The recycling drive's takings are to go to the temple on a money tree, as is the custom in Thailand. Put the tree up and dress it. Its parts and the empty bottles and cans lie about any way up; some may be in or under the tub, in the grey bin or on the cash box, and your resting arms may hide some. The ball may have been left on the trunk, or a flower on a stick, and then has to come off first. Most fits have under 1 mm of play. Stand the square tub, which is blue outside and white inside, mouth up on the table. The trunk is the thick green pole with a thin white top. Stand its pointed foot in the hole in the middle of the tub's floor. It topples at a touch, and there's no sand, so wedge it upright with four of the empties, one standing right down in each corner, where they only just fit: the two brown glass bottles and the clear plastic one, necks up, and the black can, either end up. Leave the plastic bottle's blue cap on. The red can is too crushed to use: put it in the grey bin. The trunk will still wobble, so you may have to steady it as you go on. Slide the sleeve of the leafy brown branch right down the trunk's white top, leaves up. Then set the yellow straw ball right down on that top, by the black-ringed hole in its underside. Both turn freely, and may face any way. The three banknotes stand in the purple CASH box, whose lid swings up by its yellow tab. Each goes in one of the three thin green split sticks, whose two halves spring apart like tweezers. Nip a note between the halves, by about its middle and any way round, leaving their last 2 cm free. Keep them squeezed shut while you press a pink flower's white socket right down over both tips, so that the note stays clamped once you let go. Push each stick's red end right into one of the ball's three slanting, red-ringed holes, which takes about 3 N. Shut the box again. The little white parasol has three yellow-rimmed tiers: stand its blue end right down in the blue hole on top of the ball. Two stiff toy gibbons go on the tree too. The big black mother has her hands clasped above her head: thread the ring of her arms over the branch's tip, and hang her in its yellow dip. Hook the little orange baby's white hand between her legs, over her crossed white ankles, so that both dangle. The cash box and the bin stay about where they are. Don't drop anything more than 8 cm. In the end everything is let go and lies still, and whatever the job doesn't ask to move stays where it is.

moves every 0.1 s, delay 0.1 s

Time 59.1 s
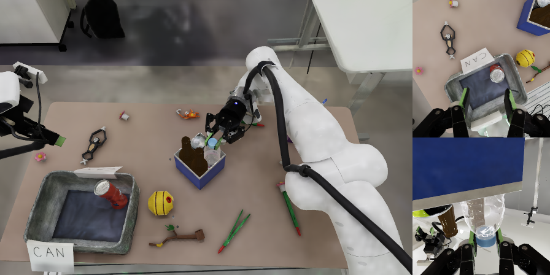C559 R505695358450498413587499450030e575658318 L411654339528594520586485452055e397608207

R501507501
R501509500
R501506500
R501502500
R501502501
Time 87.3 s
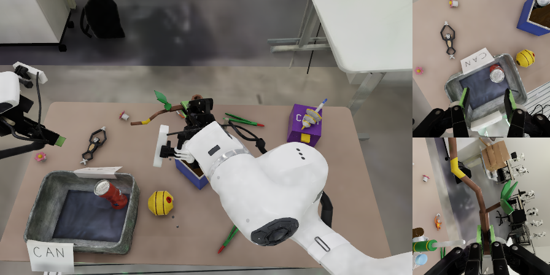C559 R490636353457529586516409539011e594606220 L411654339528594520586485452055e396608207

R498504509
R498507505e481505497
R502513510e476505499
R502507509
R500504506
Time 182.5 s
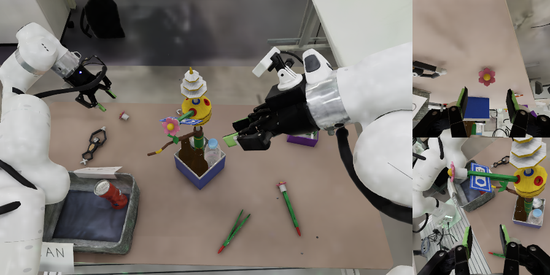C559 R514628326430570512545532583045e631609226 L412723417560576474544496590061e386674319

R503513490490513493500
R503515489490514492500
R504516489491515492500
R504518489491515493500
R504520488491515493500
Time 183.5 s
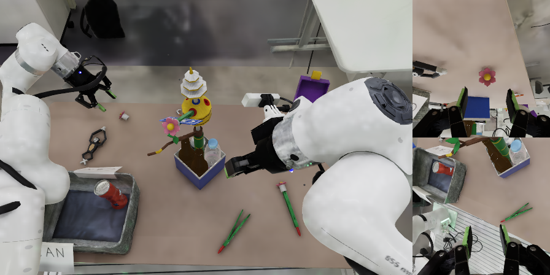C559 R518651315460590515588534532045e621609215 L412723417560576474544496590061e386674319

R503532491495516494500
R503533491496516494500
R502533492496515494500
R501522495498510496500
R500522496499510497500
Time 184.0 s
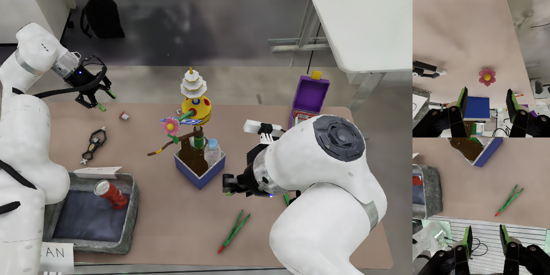C559 R520667310475596515597525505045e617610211 L412723417560576474544496590061e386674319

R501527495498512496500
R501529494499510495500
R499528496500510496500
R500529497499512496500
R501533496499511496500
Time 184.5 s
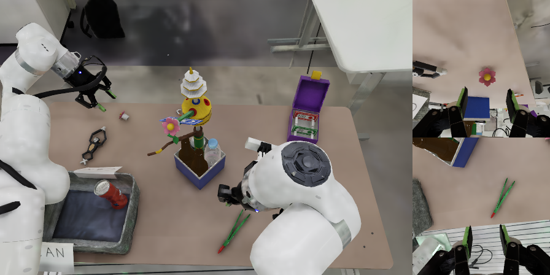C559 R521680308484597516597518485045e613610209 L412723417560576474544496590061e386674319

R499533497500510496500
R500532497500511497500
R500535496500512496500
R499521499500506498500
R499520499500505498500
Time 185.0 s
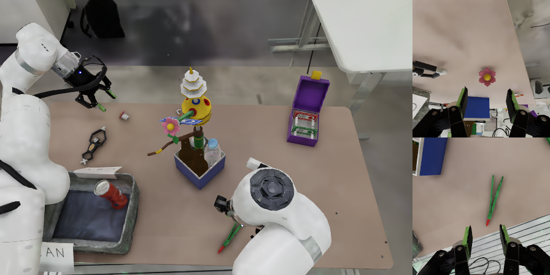C559 R522699305496599517593510465045e606609210 L412723417560576474544496590061e386674319

R500525498500509497500
R500536496500510496500
R497525499501506498500
R499516500501505498500
R499515500501505498500
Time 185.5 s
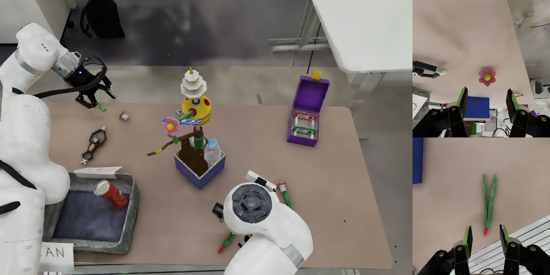C559 R523711304503599516588505452045e601608213 L412723417560576474544496590061e386674319

R498518499501504498500
R498515500501504499500
R500510501500503499500
R498508500500502499500
R498508500
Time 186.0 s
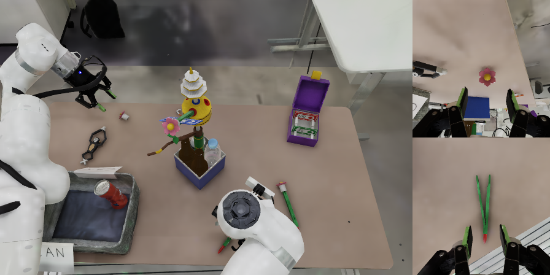C559 R523718303507599516584502446045e597607216 L412723417560576474544496590061e386674319

R498507500501501500500
R499507500501502500500
R499507500501502499500
R498505501
R498502501
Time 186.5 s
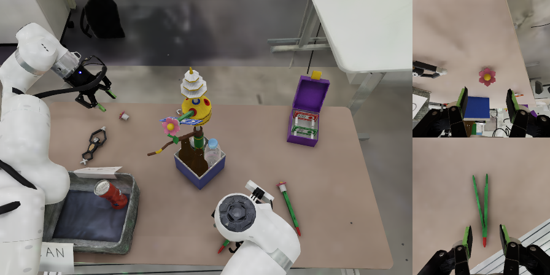C559 R524721303509598516582501443045e596607217 L412723417560576474544496590061e386674319

R498499501
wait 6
R500508501 L505506498499500501500
R501517502501500501500 L510512496498499501500
R501526504 L516519494498498502500e536462496
R502529505501500502500 L517521492
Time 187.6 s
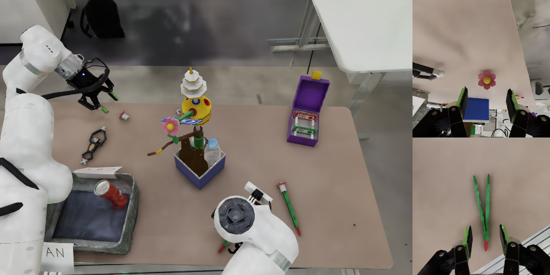C559 R524727304508598517583503444045e594606221 L416728416559576473543499590061e391670318

R500524505 L514518492
R501520504 L509517495499499500500
R500514503 L505511496
R500512502 L506507498
R500507501500501500469 L504504499501500500460
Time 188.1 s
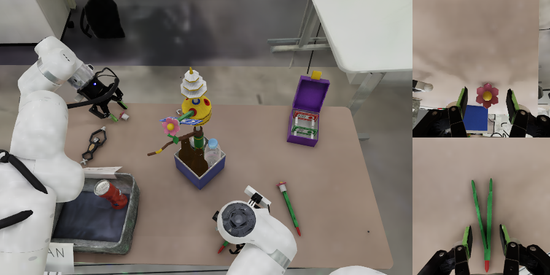C559 R524736306507598517583504444045e590604228 L422735413558576473542500591061e401662317

R500504501500501500469 L500502499501500500460
R499500500500500500472 L498500500501500500460
R499500500500500500481 L499499500500500500460
R499500500500500500490 L500500500500500500461
L499500500500500500467
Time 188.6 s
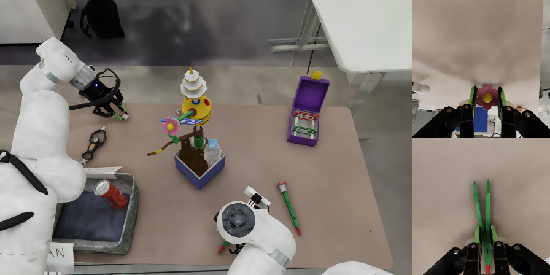C559 R524737306507598518582504444014e589604229 L422735413559577473542500591034e402660317

L499500501500500500467
L500500501500500500467
L500500500
hold
R501486500
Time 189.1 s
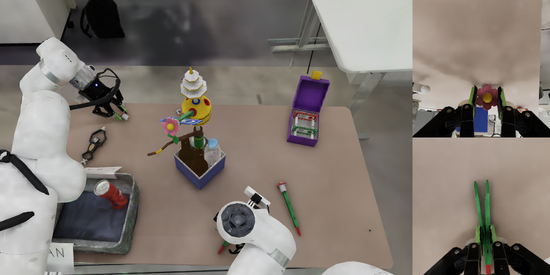C559 R524737306507598518582504444014e590604227 L422735413558577473542500591033e402661317

R501472501500501501500
R503461504500502504500
R506463505500503505500
R508470506500503505500
R508471509500504506500
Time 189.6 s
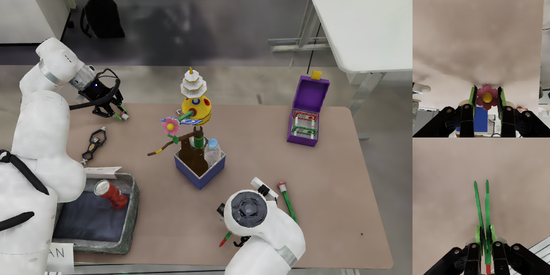C559 R526721309502598518579509440014e596607217 L422735413559577473542500591033e402661317

R508469509501505508500
R511467511501505509500
R508479506500503506500
R507482507500503506500
R508478513500505508500
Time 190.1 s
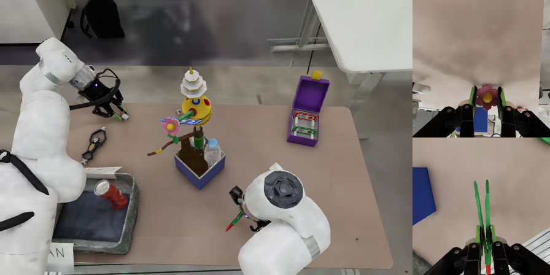C559 R530708314493598520572519433014e602610209 L422735413558577473542500591033e402660317

R513469518500506510500
R510479509499503506500
R508483510500503506500
R510481515500505509500
R516473522500506512500
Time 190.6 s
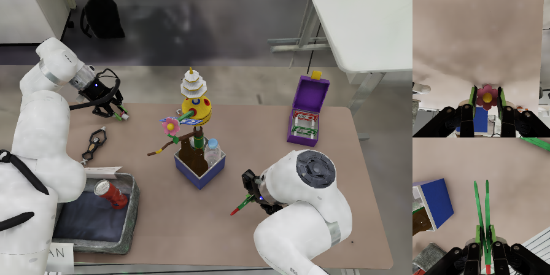C559 R535696323481596522561529426014e605611207 L422735413558577473542500591033e402660317

R511483512499503507500
R509486512499503506500
R511484517499505509500
R518478526499506512500
R511487515499503507500
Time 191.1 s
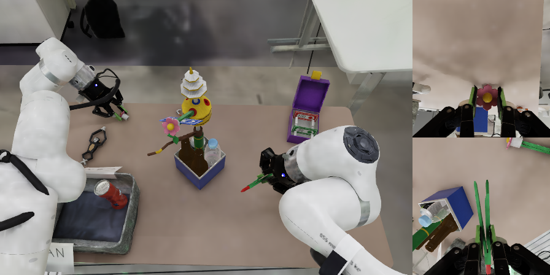C559 R543687333467592523548537420014e607610208 L422735413558577473542500591033e402660317

R508490514499503507500
R511488519498505509500
R520485527498506512500
R520488528497505512500
R516490525498505512500
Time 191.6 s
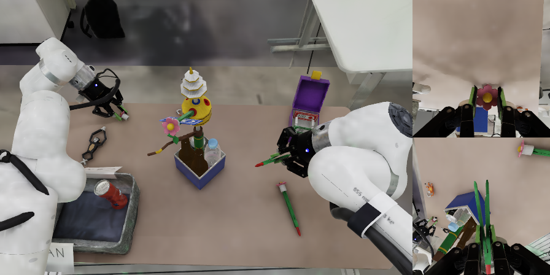C559 R551681345456587523533540415014e608607215 L422735413558577473542500591033e402660317

R516491525498505512500
R517494526497505512500
R517496527496504512500
R517496526497504511500
R517498526497504512500
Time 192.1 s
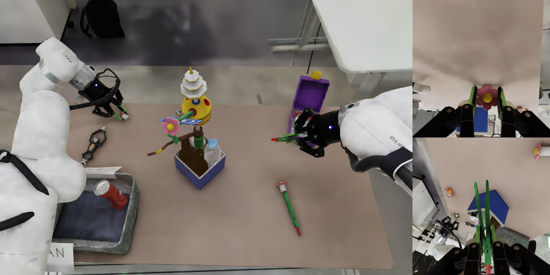C559 R561679359442578524516539409014e609604227 L422735413558577473542500591033e402660317

R516500526496504513500
R516502525496504512500
R516504527496504512500
R514505525496504512500
R515506524496503511500
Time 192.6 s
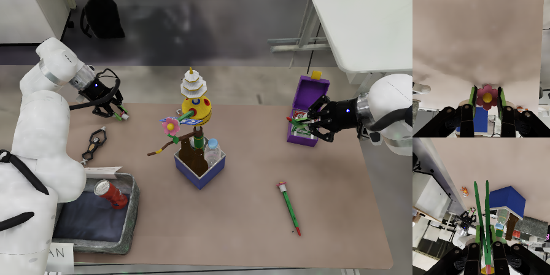C559 R570681372429566524499533406014e609602243 L422735413558577473542500591033e402660317

R516509524496503512500
R514510524495503513500
R514511522496503512500
R513514522495502511500
R511512520495503511500
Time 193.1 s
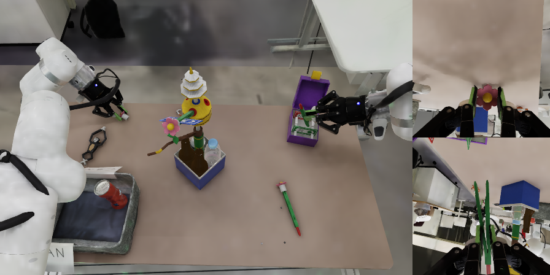C559 R577688382419555522488522403014e608603260 L422735413558577473542500591033e402660317

R512513519496502511500
R507507511499501506500
R504504508498501505500
R503504507498501505500
R505507508498501506500
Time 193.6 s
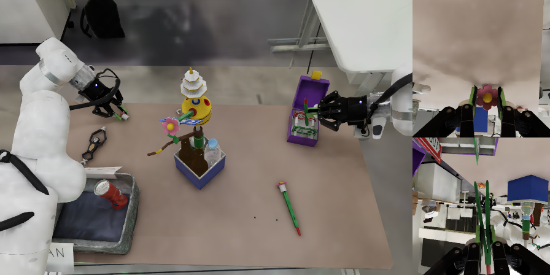C559 R581694389414545522482513402014e607607274 L422735413558577473542500591033e402660317

R505508508499501505500
R502502506499500504500
R502501505499500503500
R503502505499500503500
R502502505500501503500
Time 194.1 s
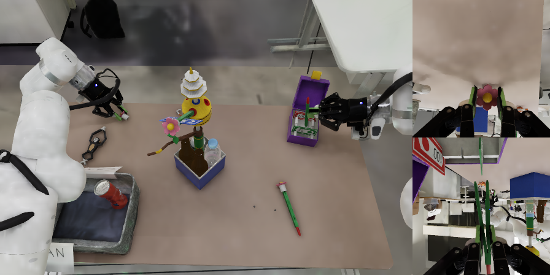C559 R584698392411540521481507402014e607610282 L422735413558577473542500591033e402660317

R502502505500501503500
R501501503
R500499502
R499496501
R499496501
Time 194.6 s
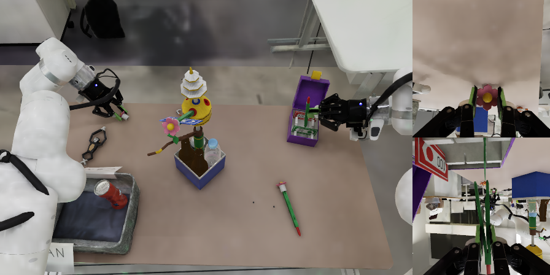C559 R585700394410538521480506402014e607611285 L422735413558577473542500591033e402660317

R499497500
R499497500
R500498500
hold
hold
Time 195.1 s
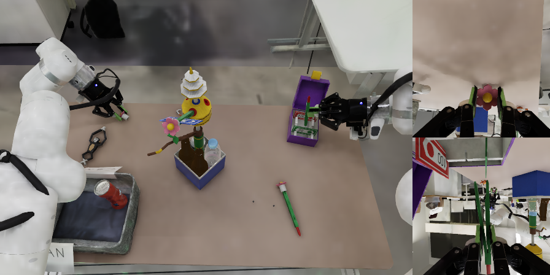C559 R584699394410538521479507402014e607611284 L422735413558577473542500591033e402660317

hold
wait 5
R500504499496501501500
R500509498493501502500
R501515498495500502500
R503517500
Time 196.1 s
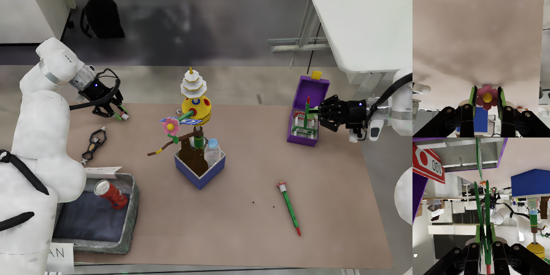C559 R584701393410538520478501402014e607612286 L422735413558577473542500591033e402660317

R505519501
R506522500
R506524499
R505524500
R504518500
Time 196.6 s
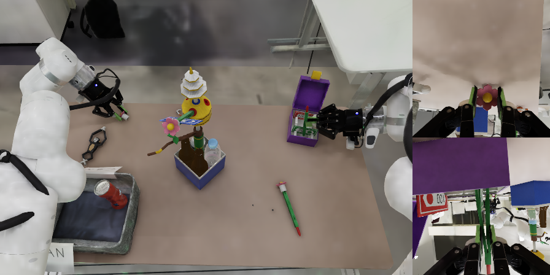C559 R587712392409537520479500402014e606616292 L422735413558577473542500591033e402660317

R503513501
R502506500500500500486
R501502501500500500486
R501500501500500500489
R501500501500500500491
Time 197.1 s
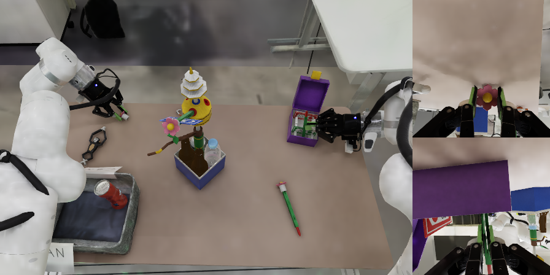C559 R587717392409537520478500402009e607618294 L422735413558577473542500591033e402660317

R501500501500500500491
R501500500500500500491
R500488500 L500487499
R500476500 L501474498
R499462500 L502459489498501497490
R497460498500500501491 L503457480497502496490
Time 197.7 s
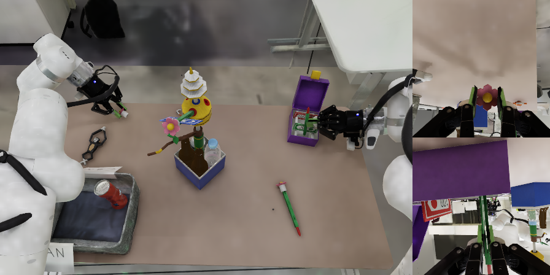C559 R588708393409537520478501402009e607615291 L422726412559576473543499590033e402655315

R488465495502498503491 L505459471496502494490
R482469493504497505491 L508459466496502493490
R478477493505497507491 L510464467496502493490
R477482493506497508491 L509472473496502494490
R477487493506497508491 L509477475496502494490
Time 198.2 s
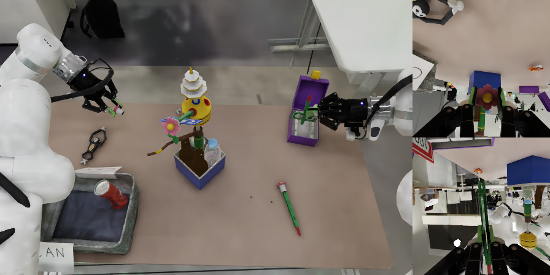C559 R580693390406528518482505402009e607611284 L426708398566567466545500589033e404642309

R486492496504498504491 L506485485498501496490
R485490496504498505491 L509482485498501495490
R480487493506497507491 L513480480497502494490
R473485492507497509491e501498496 L517474475496502493490
R483492495504499505491 L509483485498501496490
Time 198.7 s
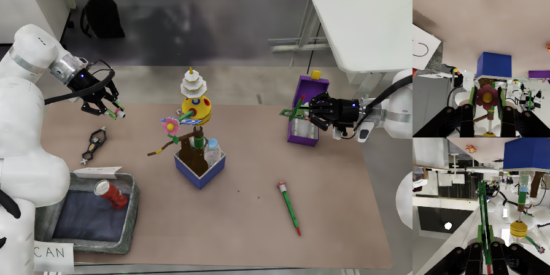C559 R570687387402514515487513402009e606610283 L431698389570559460549501587033e404635304

R485490495504499505491 L511484486497501495490e496489492
R481488494506498507491 L517484483496502493490e496490492
R472485492507497509491 L522476477495502491490
R483493496503499505491 L512483486497500495490
R486491495503499506491 L515487489497501494490
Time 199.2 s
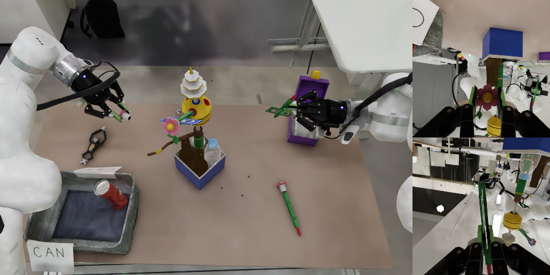C559 R558680384401500512489521403009e605610282 L440688380575548455551500586033e404629299

R481487493506498508491 L522486487496502492490
R472485492507498510491 L530481483494502491490
R483494496504499505491 L517487490497500495490
R485492496504499505491 L518489493497501494490
R482487494506499507491 L525489493495502491490
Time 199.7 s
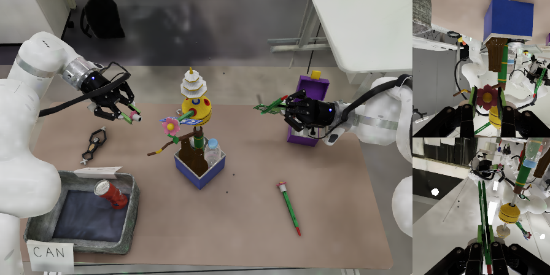C559 R550674381401487508488529405009e603610283 L450682374579537450554499584033e406628298

R472484493507499510491 L536487491494503489490
R471487493506499509491 L535491496494502490490
R475486493506499510491 L533490499494502490490
R476486493507499509491 L534492502494502489490
R474486493507500510491 L534496507494502490490
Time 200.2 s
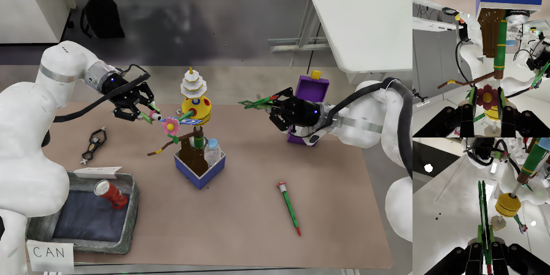C559 R536666377405469503485538409009e600611284 L469677372581516444557497582033e409632301

R474486493506500509491 L533496510495502490490
R474486493506500510491 L532496512495502490490
R485493495504500505491 L519497508496501494490
R488495497503500505491 L517499511496501494490
R488491497504500505491 L519498516496501493490
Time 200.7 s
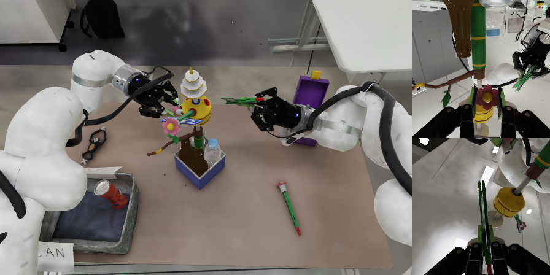C559 R526660374410457500480544412009e597612286 L482677377581501441559495581033e412643308

R481488495504500507491 L530501521495502490490
R486496497502500504491 L520504513497502494490
R494498499501500503491 L515498512498501496490
R498498499502500502491 L514493512498501496490
R494496499502500502491 L520497514497501494490
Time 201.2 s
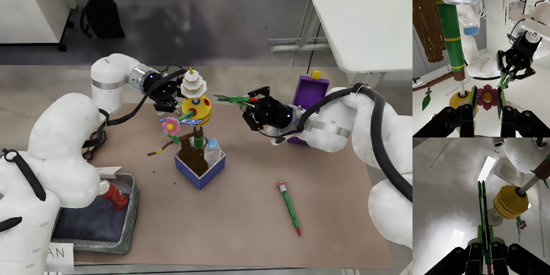C559 R520656373414450497476546415009e595613287 L493676385579488440559493580033e413660315

R493498498 L518504511497502495490
R497500500 L510496505498501497490
L507489500
L508491497
L508495497
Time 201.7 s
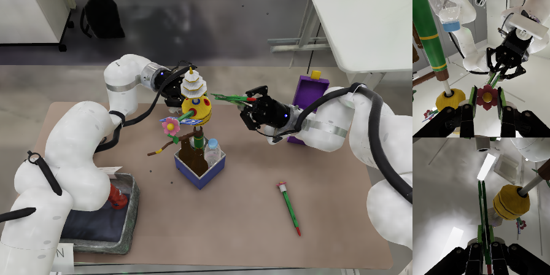C559 R519656372414449497475547415009e595613287 L500676387578482440560492580033e415672318

L507498498
L506496498499500499490
L506495498
L505495498e500501500
L503497499e499502501
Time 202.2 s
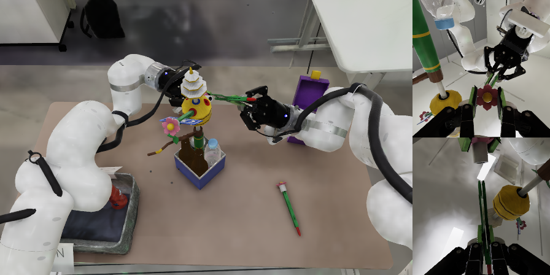C559 R519656372414449497475547415009e595613287 L503674387578481440560492580033e416671317

Le499503501
hold
hold
hold
hold
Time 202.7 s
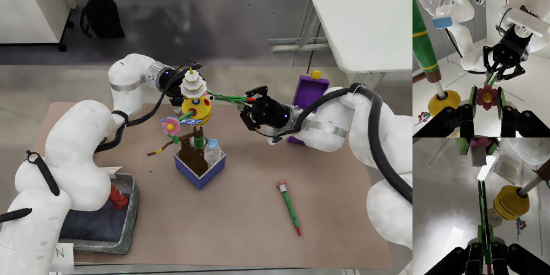C559 R519656372414449497475547415009e595613287 L503674387578481440560492580033e415670317

hold
hold
L504496497
L507492494501499502490
L508491493
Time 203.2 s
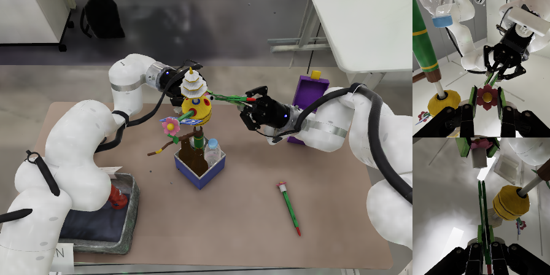C559 R519656372414449497475547415009e595613287 L504673386578480440560492580033e416669317

L506494494
L505498495
L506498495
L506494496
L505495496
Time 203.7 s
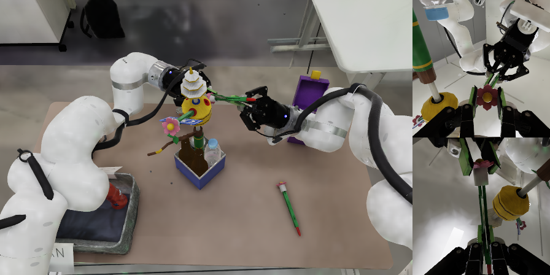C559 R519656372414449497475547415009e595613287 L507669383578482440559493580033e417661315

L504497497
L504498497
L504498497
L503499497
L503499498
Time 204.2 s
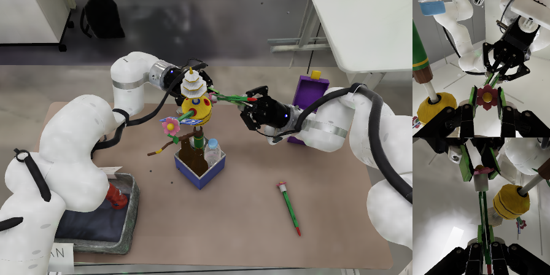C559 R519656372414449497475547415009e595613287 L508669382579482441559493580033e418658314

L503499498
L503499498
L503498498
L503498498
L503498498
L503498498
L503498498
L503498498
L503499498
L503498498
L502499499500501499524
L501500500500501499524
L501500500500501499524
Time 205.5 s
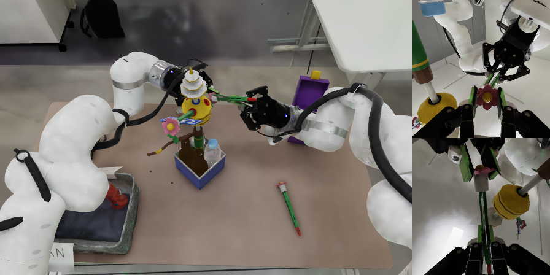C559 R519656372414449497475547415009e595613287 L508669382578482440559492580037e418658314

R500497499 L500501501500500500517
R502497499 L498501501500500501508
R502499499
L493495505
L488489509
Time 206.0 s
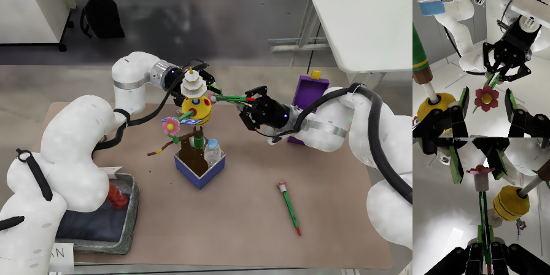C559 R518656372414449497475547415009e595613287 L508668382578482440560492580057e417661315

L481483514
L480481515
L485478506500501501482
L490476495501502502482
L487481482502503505484
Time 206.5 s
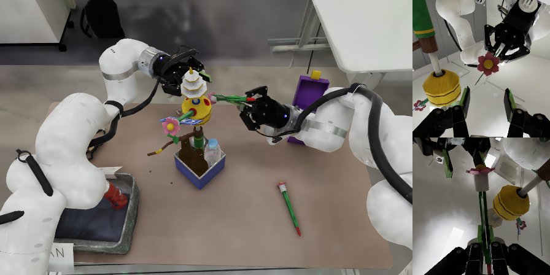C559 R518656372414449497475547415009e595613287 L500657386577484439561493579045e414662316

L479489476502504507493
L479497481502503505500
L482506482502503504500
L483516479502503506500
L484514482502503505500
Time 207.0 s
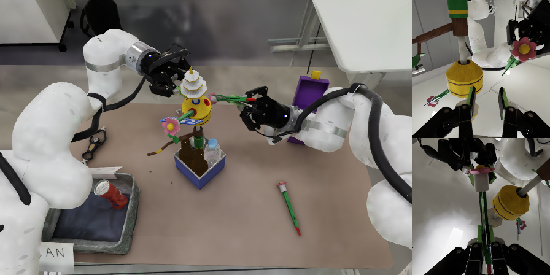C559 R518656372414449497475547415009e595613287 L491657375574494433567497574039e412647311

L486517488502501504500
L492528490501502503500
L495525493
R498491509504501500491 L496512495500501501500
R495483518508502499491 L496507497
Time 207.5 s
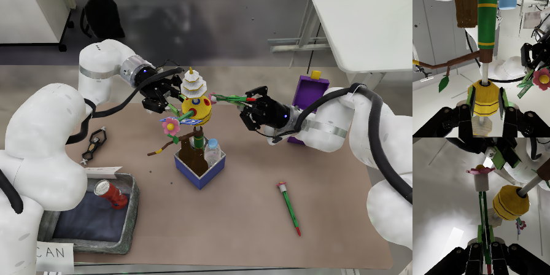C559 R518655372414449497475548416009e595613287 L486665371573498432568499573039e411643308

R491476527511501499491 L496509497
R489478527512501498491 L498505499
R490480525511501498491
R490480525512502498491
R489477525514502499491
